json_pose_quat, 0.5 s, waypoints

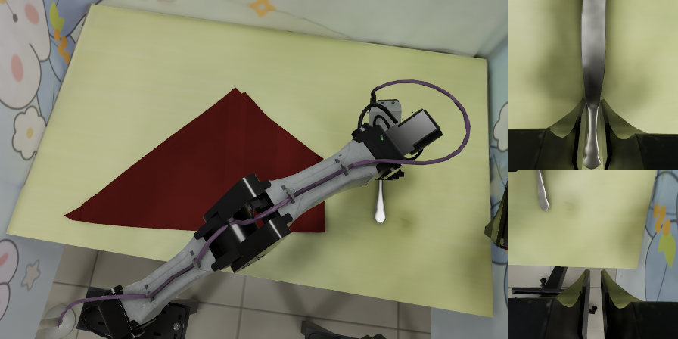R 247 -354 221, 40 2 -92, 5 -100 0, 12. L 388 -229 19, 41 -24 -88, 6 -95 29, 15. Camera 88 -3 802, 30 6 -95, 18 -98 0
{"right": {"position": [0.247, -0.354, 0.221], "rotation": [0.004, -0.978, -0.025, -0.205], "gripper": 0.012}, "left": {"position": [0.388, -0.229, 0.019], "rotation": [0.138, 0.967, 0.061, 0.205], "gripper": 0.015}}

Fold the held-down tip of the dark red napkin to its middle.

{"right": {"gripper": 0.011}, "left": {"position": [0.389, -0.230, 0.020], "rotation": [0.141, 0.966, 0.063, 0.207], "gripper": 0.030}}
